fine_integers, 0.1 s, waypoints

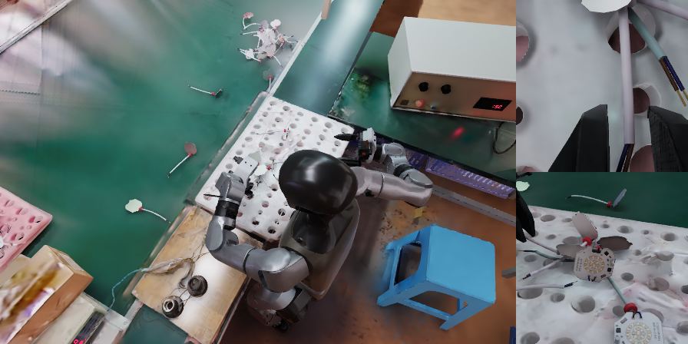R 82 -306 179, 90 43 -3, 43 -90 0, 82. L 268 -94 66, -2 -57 -82, -100 1 2, 14. Camera -50 303 983, 30 -42 -86, -81 -58 0
8206,-30556,17920,-20074,-4529,-19407,8195,26837,-9411,6635,18697,-18728,5620,1401

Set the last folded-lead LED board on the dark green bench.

8194,-30582,17930,-20097,-4549,-19354,8204,26742,-9639,5831,18795,-18819,5652,1328
